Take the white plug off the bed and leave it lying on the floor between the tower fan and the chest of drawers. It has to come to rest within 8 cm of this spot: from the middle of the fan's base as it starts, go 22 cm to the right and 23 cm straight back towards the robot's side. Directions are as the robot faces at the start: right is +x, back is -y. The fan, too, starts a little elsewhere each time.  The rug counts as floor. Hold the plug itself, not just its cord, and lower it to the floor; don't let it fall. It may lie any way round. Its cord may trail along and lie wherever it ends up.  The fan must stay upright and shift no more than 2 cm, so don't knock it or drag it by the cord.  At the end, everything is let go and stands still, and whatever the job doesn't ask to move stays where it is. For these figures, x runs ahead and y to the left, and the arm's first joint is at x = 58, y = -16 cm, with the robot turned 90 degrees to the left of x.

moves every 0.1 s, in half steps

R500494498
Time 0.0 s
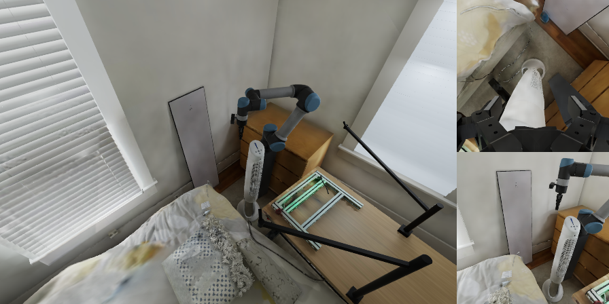C547 R525769547498600498507502600085

R499476496503494505500
R498448489508488510500
R499414484513480515500
R503374474518472522500
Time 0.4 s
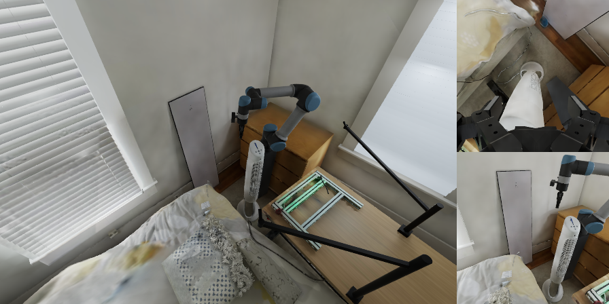C547 R525763546494600500503500600085

R509334467522464529500
R517296461525458536500
R530260455525452544500
R546228455526448551500
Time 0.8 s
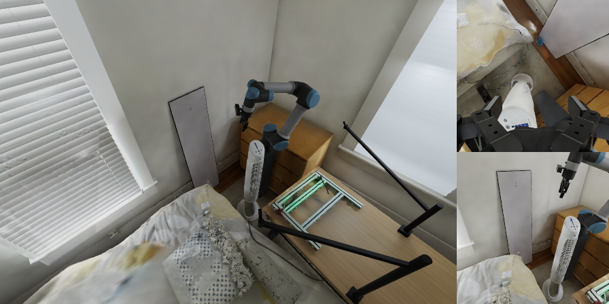C547 R526740541479597508487489599085

R540284466520458541500
R555262471519456545500
R574242479516456550500
R562292487512464539500
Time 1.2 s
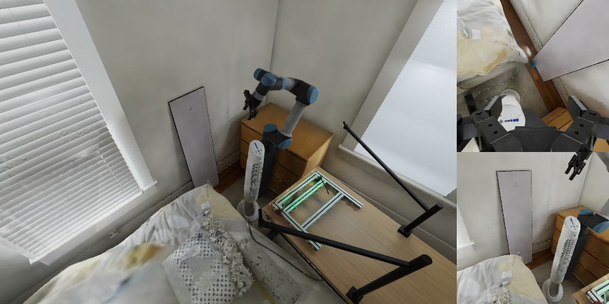C547 R531714537461592510474479594085

R580260497510460547500
R597236515509458553500
R581286515507466542500
R597260535504464550500
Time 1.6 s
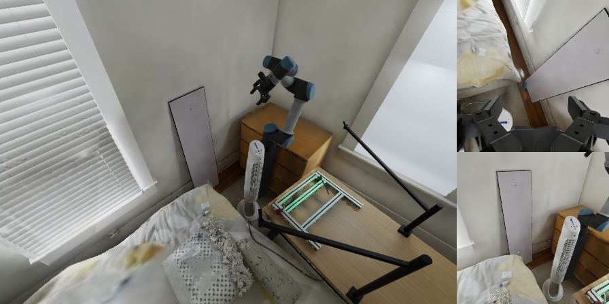C547 R543681537440580504463467587085

R608242560499462553500
R587296553499470543500
R596276580494468546500
R596270608492466549500
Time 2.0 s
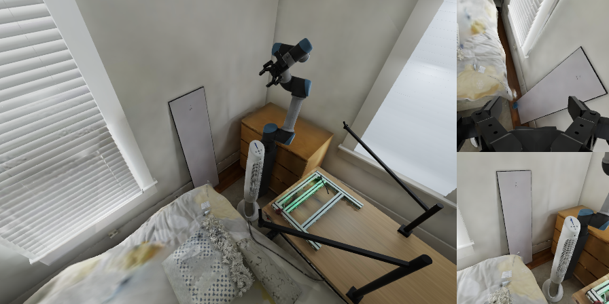C547 R553656543427568496459461582085

R575318592492474539500
R573310618489472543500
R564310640485472542500
R555308665481472543500
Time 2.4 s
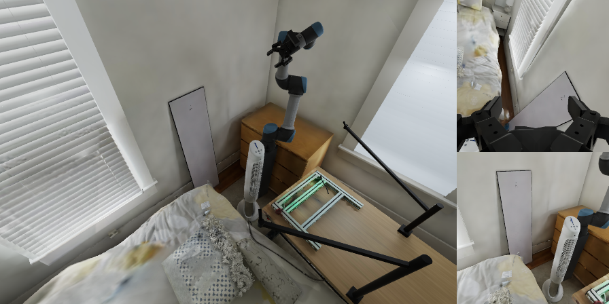C547 R564629558416551482457457579085

R537352635483478533500
R524362646481480533500
R509378649480480528500
R498386655480482528500
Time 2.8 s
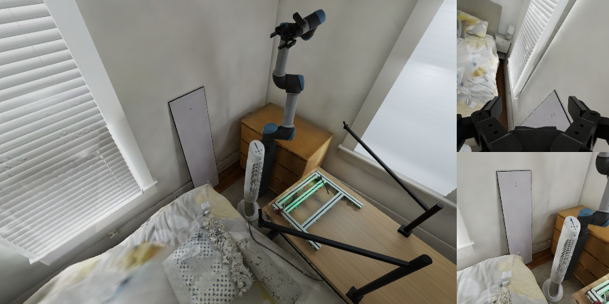C547 R568610577412536470455457579085

R486398654478482526500
R477416638481484523500
R474436613484488517500
R477456581487492512500
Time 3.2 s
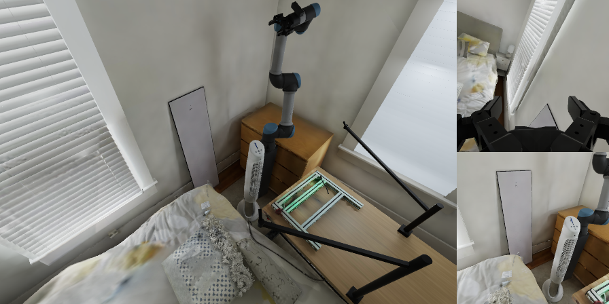C547 R566599594411525461454460579085

R483474550492494507500
R491486525
R496494509
hold
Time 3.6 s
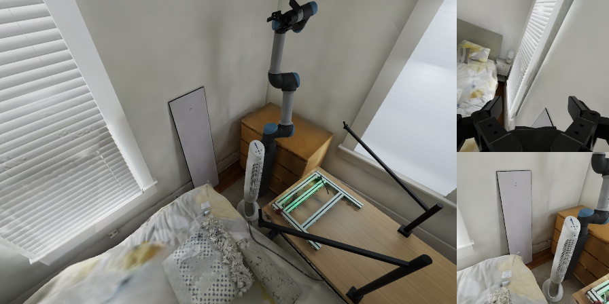C547 R564597599411522459454461580085

hold
R499500496
R499500496
R499500496
R501500496
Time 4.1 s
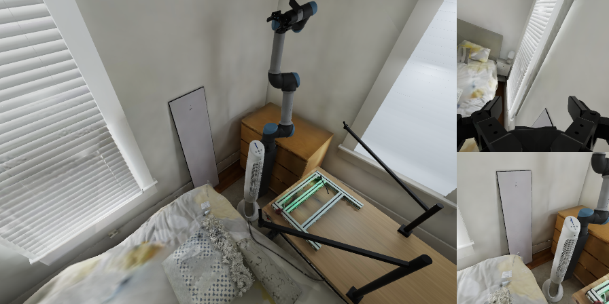C547 R564597599412522459453461579085

R501500496
R501500496
hold
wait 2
R500490500494502499500
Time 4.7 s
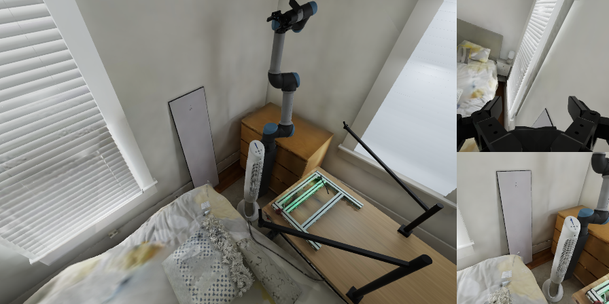C547 R564597599412522459453461579085

R500478502488502498500
R499466504480500498500
R498458508476500497500
R498460508476500497500
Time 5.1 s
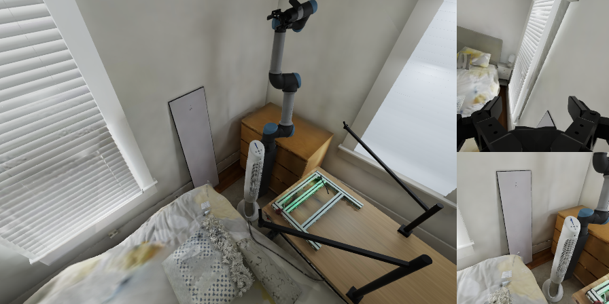C547 R564593600412520458453467582085

R498458510472500496500
R498458512468500495500
R497456514464500494500
R498464512471500494500
